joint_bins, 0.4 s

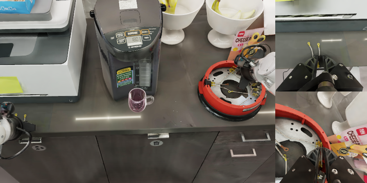R joints 19 -45 -55 -60 66 7 21, 659 -400 61, 65 7 -75, 67 -52 53, 1. L joints 15 -11 2 -100 -104 38 23, 485 384 13, 53 -2 -85, -4 -100 0, 13. Camera 17 12 869, 57 -3 -82, -6 -100 0

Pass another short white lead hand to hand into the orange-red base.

127 128 128 128 129 126 126 46 129 128 129 128 130 126 126 0
